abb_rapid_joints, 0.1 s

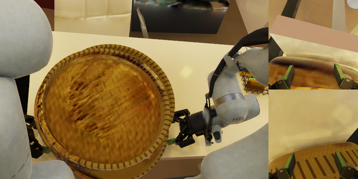R joints -3 9 -15 -167 71 131 20, 245 -229 26, 3 70 -71, -96 21 17, 88. L joints 10 9 5 -167 -74 132 -18, 246 213 25, 3 -71 -71, 96 21 -17, 87. Camera -118 201 942, 50 -30 -81, -16 -95 25
T_ROB_R: MoveAbsJ [-2.8,8.7,-15.1,-166.5,70.6,131.0,20.5], vmax, fine, tool0;
T_ROB_R: g_MoveTo 87.6;
T_ROB_L: MoveAbsJ [10.0,8.5,5.1,-167.2,-73.9,132.4,-18.5], vmax, fine, tool0;
T_ROB_L: g_MoveTo 87.4;

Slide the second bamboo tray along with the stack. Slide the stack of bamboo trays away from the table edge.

T_ROB_R: MoveAbsJ [-0.6,7.7,-12.6,-167.2,74.4,132.1,21.2], vmax, fine, tool0;
T_ROB_L: MoveAbsJ [7.7,8.2,2.3,-167.5,-78.3,133.3,-18.8], vmax, fine, tool0;
